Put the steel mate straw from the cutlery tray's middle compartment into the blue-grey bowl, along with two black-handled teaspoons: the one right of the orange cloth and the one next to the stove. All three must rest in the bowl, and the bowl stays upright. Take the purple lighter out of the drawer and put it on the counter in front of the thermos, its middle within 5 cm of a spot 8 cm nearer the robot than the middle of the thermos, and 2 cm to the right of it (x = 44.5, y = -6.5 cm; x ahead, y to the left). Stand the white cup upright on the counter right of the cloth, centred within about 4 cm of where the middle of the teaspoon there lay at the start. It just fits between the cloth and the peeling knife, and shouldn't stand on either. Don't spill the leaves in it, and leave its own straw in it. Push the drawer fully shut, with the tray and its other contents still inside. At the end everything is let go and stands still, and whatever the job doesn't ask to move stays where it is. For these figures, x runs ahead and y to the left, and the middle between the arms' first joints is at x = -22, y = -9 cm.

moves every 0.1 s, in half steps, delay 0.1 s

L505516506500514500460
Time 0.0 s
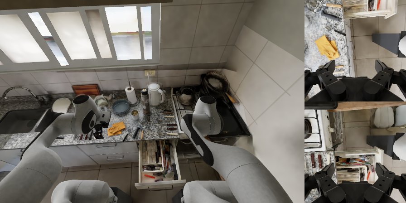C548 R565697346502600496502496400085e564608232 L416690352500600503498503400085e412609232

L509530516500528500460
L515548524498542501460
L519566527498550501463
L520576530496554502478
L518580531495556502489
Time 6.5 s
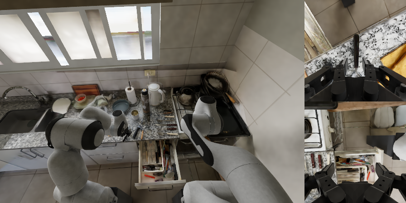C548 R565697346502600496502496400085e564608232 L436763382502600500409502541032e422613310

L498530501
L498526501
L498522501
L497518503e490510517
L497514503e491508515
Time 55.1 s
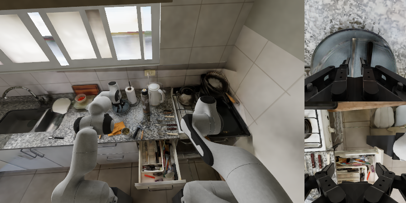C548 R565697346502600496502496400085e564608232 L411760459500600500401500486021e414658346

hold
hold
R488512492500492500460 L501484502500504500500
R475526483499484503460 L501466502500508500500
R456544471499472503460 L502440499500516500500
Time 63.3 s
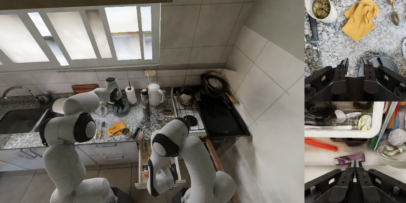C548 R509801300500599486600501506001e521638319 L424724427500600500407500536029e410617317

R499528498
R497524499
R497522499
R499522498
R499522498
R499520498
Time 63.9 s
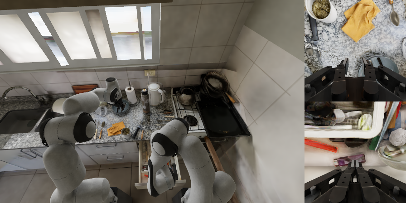C548 R509802300500599486600501506001e520640320 L424724427500600500407500536029e410617317

R499516498
R499510498
R497504499
R497504499
R499504498
R499504498
R499504498
R499504498
R499504498
R499504498
R499504498
R499504498
R495508498
R489510496
R482510495
R476510491
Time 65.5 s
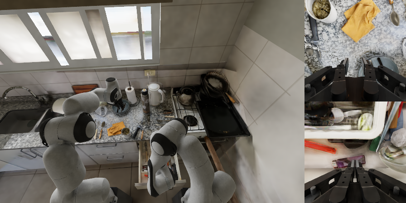C548 R509804300500599486600501506001e519642320 L424724427500600500407500536029e410617317

R472510491
R468510488
R466510489
R466510487
R473510488
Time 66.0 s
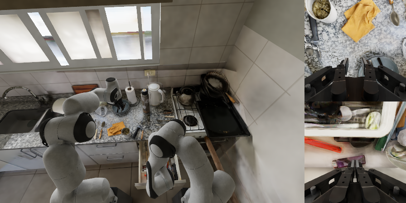C548 R506804299500599487600501506001e517642319 L424724427500600500407500536029e410617317

R478510490
R485510491
R489510494496502495499
R491496495491498495499
R492482497486492493499
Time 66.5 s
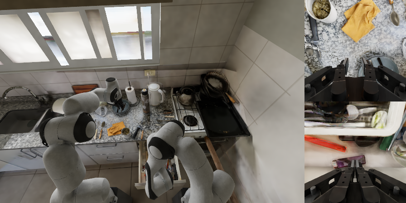C548 R504804298499599487600502507001e516642317 L424724427500600500407500536029e410617317

R489468500480486494540
R485454505475478494540
R482454513479478496540
R481456517486480498540
R484460518490484498540
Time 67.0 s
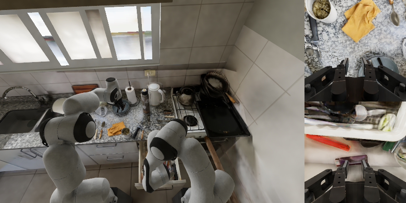C548 R502802299503597476599500514034e518637315 L424724427500600500407500536029e410617317

R486464513490486498540
R490468507493488499533
R490468507493488499521
R490468507493488499509
R492466506493488499500
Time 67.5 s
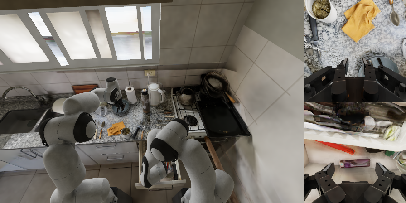C548 R499801302506596471598500520085e519635313 L424724427500600500407500536029e410617317

R492466506496492500500
R495466502496492502500
R497466499498494501500
R501466497497494499500
R501466497
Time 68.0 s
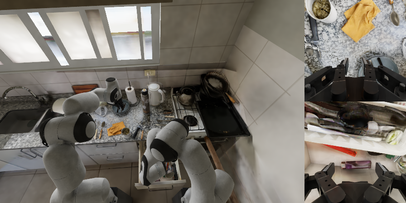C548 R499801302507595470598500521085e519634313 L424724427500600500407500536029e410617317

R500468500
R499472503
R501480502
R504488500
R506498499
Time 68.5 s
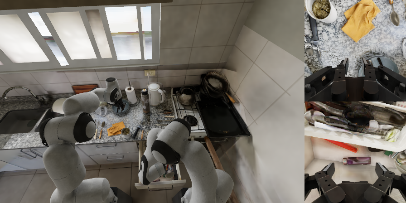C548 R498797303507595470597500524085e520631310 L424724427500600500407500536029e410617317

R504504498
R500506500
R498506501
R496506502
R496506500
R496506500
R496506500
R496506500
R496506500
R497518499
R497530497501498502500
R498540495
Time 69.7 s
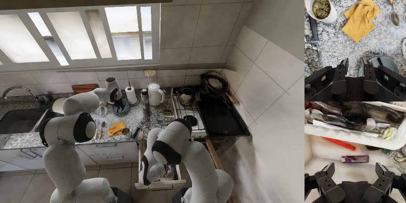C548 R499797302508595470597500524085e520630310 L424724427500600500407500536029e410617317

R497548493499496503500
R496546491
R494542492
R495536494
R493532494
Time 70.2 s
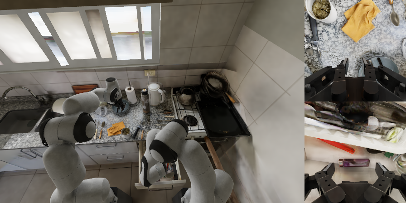C548 R500802301508595470597500525085e518635313 L424724427500600500407500536029e410617317

R493528494
R493526494
R493524494
R495524494
R494524492
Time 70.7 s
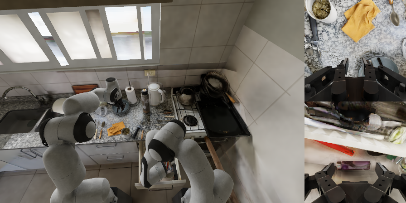C548 R501805300509595470597499526085e516639314 L424724427500600500407500536029e410617317

R494524492
R493520494
R492516497
R490512498
R490510498
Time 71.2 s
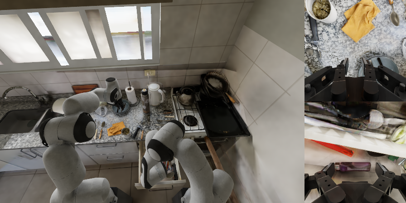C548 R501807300508595470597499526085e515641315 L424724427500600500407500536029e410617317

R492510497
R495510498
R497508499
R500504500
hold
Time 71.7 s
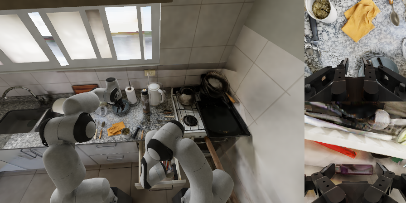C548 R500809299508595470597501526085e515642316 L424724427500600500407500536029e410617317

hold
R502498504
R502498504
R501498502
hold
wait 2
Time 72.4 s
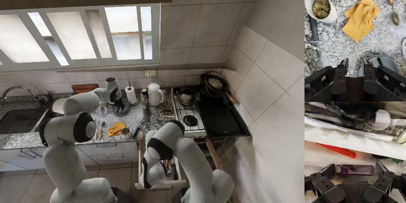C548 R500809299507595469597501526085e515643317 L424724427500600500407500536029e410617317

hold
R503498501501500497460
R503498501501500497460
R503498501501500497460
R495494498500498500460e497494493
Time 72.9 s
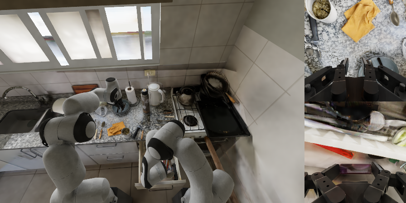C548 R502808300508595470597500525062e516642317 L424724427500600500407500536029e410617317

R481496491499498503460
R500500500500500500460
R500500500500500500471
R503500501500500500486
R502496499
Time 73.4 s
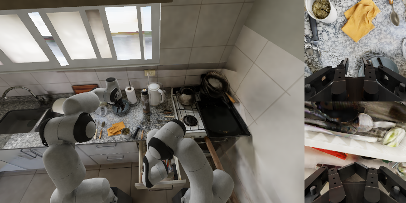C548 R504808301509595470597499525001e516642317 L424724427500600500407500536029e410617317

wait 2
R493484499
R482472499
R474458501498498501540
R465442500498498501540
R470434502498498501540
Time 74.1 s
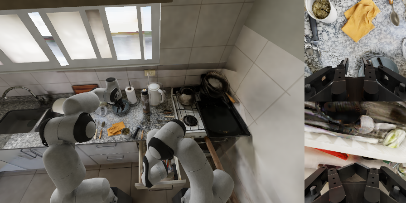C548 R503807301508595470597499525008e517641317 L424724427500600500407500536029e410617317

R477430504498498501540
R487438499499500498540
R498444495499500498540
R504456489499500498534
R507464486498500496522
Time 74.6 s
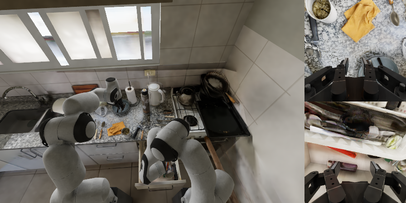C548 R498801304507595470597501526069e519634314 L424724427500600500407500536029e410617317

R506470484498500496510
R506474484
R505474487
R505474487
R503476488
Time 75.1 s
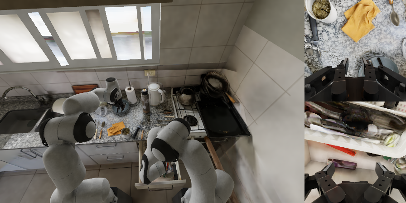C548 R499799304507595469596501526085e520632312 L424724427500600500407500536029e410617317

R500480491
R499486494
R498494496
hold
R501506502
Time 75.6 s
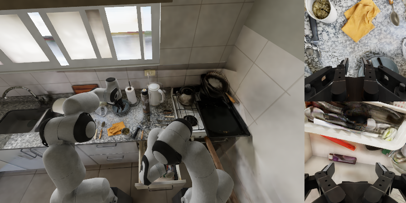C548 R499796302508595470596500526085e521629310 L424724427500600500407500536029e410617317

R501508502
R499508503
R499508503
R499508503
R499508503
R499508503
R499508503
R498508501
R498508501
R498506501
R496506502
R497504503
R497502503
hold
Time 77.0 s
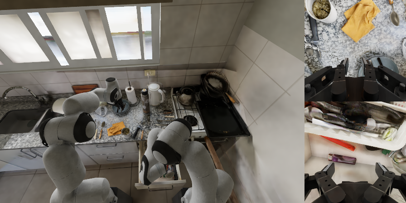C548 R499797302508595469597500526085e520630310 L424724427500600500407500536029e410617317

hold
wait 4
R484504494500514500500
R466506489500526500500
R452514482500536500500
R445522479501542502500
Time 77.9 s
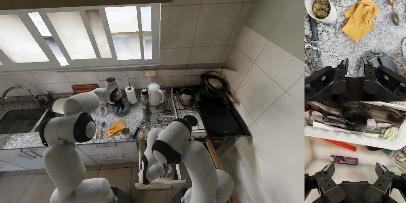C548 R497797302506595469598500519085e520631311 L424724427500600500407500536029e410617317

R458534479500530500500
R472542482500520500500
R485542487500510500500
R491538489500508500500
R493532490
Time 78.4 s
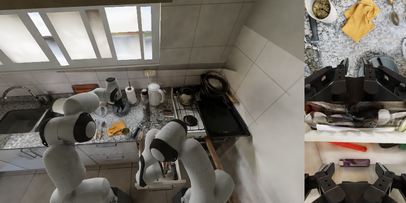C548 R492802299502595468600500506085e517636314 L424724427500600500407500536029e410617317

R493526490
R493522490
R493518490
R494516492
R494516492
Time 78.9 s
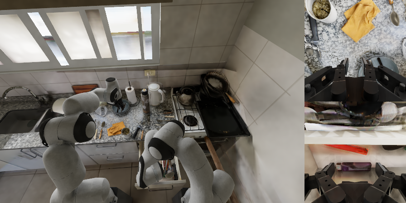C548 R493807297502595468600500505085e516642317 L424724427500600500407500536029e410617317

R493516494
R493516494
R493512494
R491508495
R492504497
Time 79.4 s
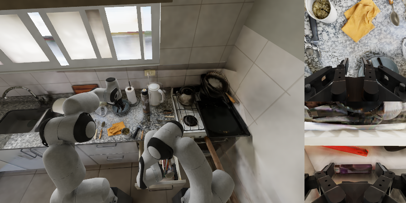C548 R493809297502595468600500504085e515644318 L424724427500600500407500536029e410617317

R492502497
R492502497
R492502497
R492502497
R495502498
R495502498
R495502498
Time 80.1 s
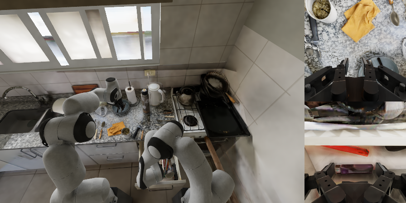C548 R492809297501595468600500504085e515644318 L424724427500600500407500536029e410617317

R495502498
R495502498
R495502498
R495502498
R495502498
R495502498
R495502498
R495498498
R495496498
R495496498502500499460
R495496498502500499460
R495496498500500500460
R503496497499500498460
R505498498499500498460
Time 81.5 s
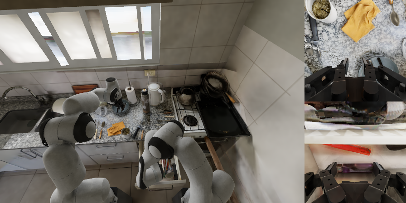C548 R491808297500595469600501504074e516643318 L424724427500600500407500536029e410617317

R508498499501500497460
R508498499
R508498499
R508498499
R508498499
R506488499
R507480501
R507462506
R505446511
R506420519
R507396525
R512406521
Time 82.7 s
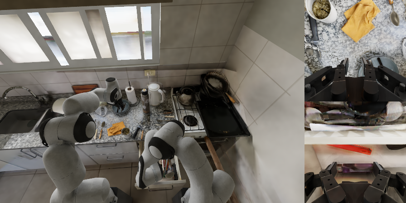C548 R490804298500595468600501503074e517640316 L424724427500600500407500536029e410617317

R515424515
R520448504
R522466499
R520474495
R513478501
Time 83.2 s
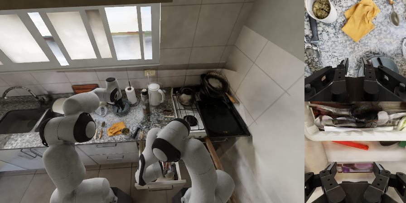C548 R491798300500595469600501503074e520632312 L424724427500600500407500536029e410617317

R505480502
R500484504
R497492503
R498498501
hold
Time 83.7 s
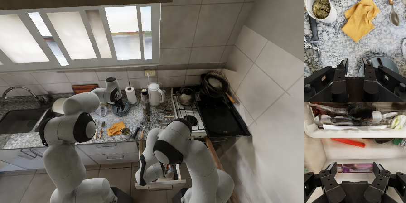C548 R492794300501595469600500504074e521629310 L424724427500600500407500536029e410617317

R502506499
R500506500
R500506500
R498506501
R497506499
R497506499
R497506499
R497506499
R498488505
R499470512
R499444527498502501490
R499420542500504500490
R498404560501520502490
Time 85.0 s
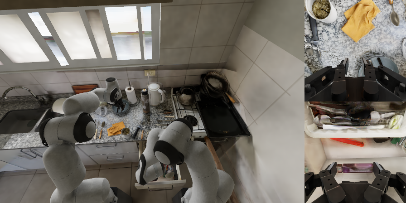C548 R492792301502595468600499503074e523627308 L424724427500600500407500536029e410617317

R502398567503536501490
R508402571503546501490
R518410571501550502490
R524416573501550502490
R524420573500552500490
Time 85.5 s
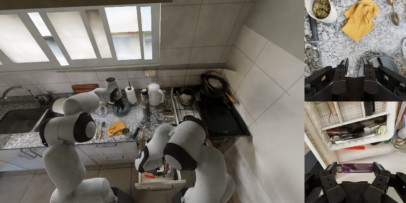C548 R491778314493595469598500479074e532617301 L424724427500600500407500536029e410617317

R521422572500552500490
R518422571500552500490
R517422571500552500490
R513424573501554502490
R510426577501554502490
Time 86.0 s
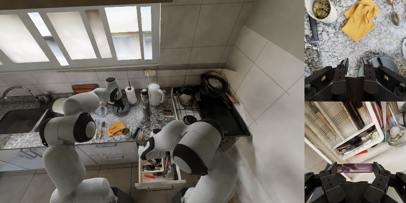C548 R494765329484595474584499445074e541610296 L424724427500600500407500536029e410617317

R507430580501554502490
R507434584501554502490
R506438587499556503490
R504444588499556503490
R503448591499556503490
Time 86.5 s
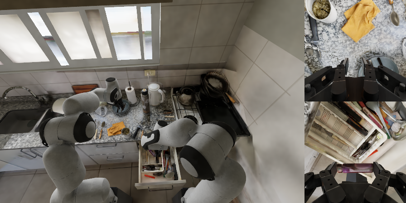C548 R494755345476595482559500419074e546607292 L424724427500600500407500536029e410617317

R502454589499556503490
R501458590499556503490
R501464590499556503490
R500470592501556502490
R499478595501556502490
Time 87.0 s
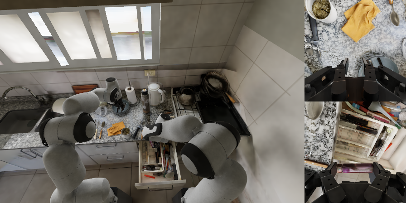C548 R494749359471595490530500405074e548607293 L424724427500600500407500536029e410617317

R498486599501556502490
R496496605500556500490
R496504609500556500490
R493512613502556499490
R492516615502554499490
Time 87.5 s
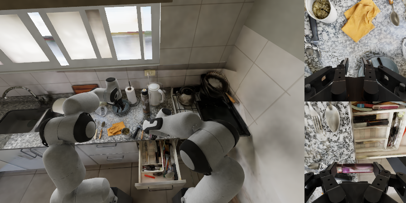C548 R493744377468595502491499400074e547609297 L424724427500600500407500536029e410617317

R490516614501554497490
R490516614501554497490
R490514614503554497490
R492512613504554494490
R494512614504552494490
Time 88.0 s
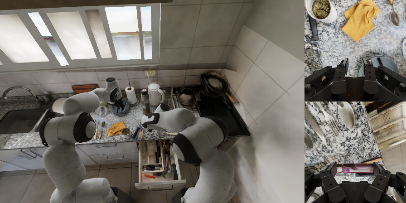C548 R491745393469594511458497409074e542614304 L424724427500600500407500536029e410617317

R494512614504552494490e460546548
R495512616504552494490
R496514618504552494490
R496520618504552494490
R494526614504550494490
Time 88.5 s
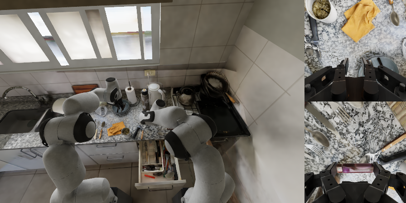C548 R490745410476595520429497430074e536620310 L424724427500600500407500536029e410617317

R491536603503542492490
R493544591503532492490
R493554578501518493490
R495558568501508493490
R498562558501504493490
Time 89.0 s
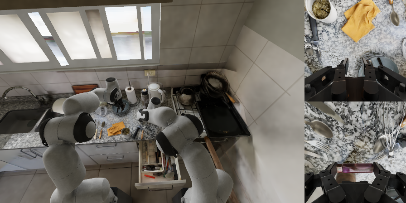C548 R486752425482595526414498448074e527631316 L424724427500600500407500536029e410617317

R501560552
R504546544
R506540539
R506534537
R504530533
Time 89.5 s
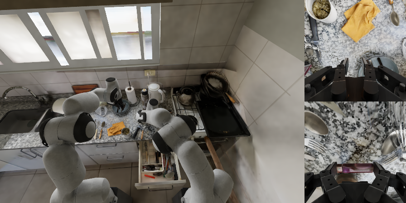C548 R485761429484595526414500449074e523639321 L424724427500600500407500536029e410617317

R503526531
R505526526
R506526524
R507520521
R509520520
